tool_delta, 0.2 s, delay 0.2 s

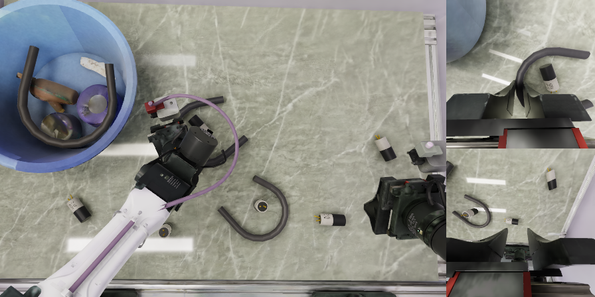R 314 523 -55, -3 91 41, 100 0 7, 47. L -99 672 86, -25 74 62, 94 4 33, 19. Camera 701, 3 99 10, 100 -3 0

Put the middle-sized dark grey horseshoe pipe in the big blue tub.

R500500500500500500501 L606477398496511508481
